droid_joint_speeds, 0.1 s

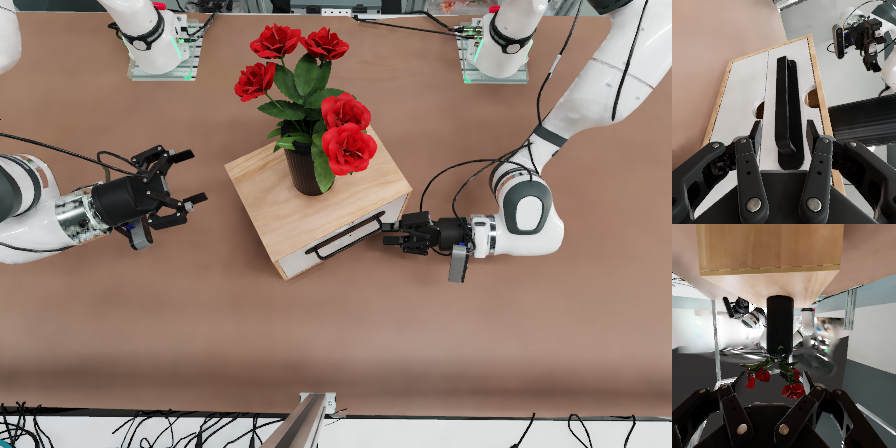R joints 0 35 5 -86 78 75 57, 578 -204 381, -38 92 -1, -92 -38 0, 89. L joints 17 50 -34 -98 -69 120 63, 619 152 164, -5 -98 -18, -29 -15 94, 50. Camera 894 47 1022, -33 -1 -94, -1 100 -1

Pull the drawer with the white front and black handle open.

[0.00, 0.00, 0.00, 0.00, 0.00, 0.00, 0.00, 0.00, -0.10, 0.07, -0.02, 0.07, -0.03, 0.08, 0.01, 0.43]
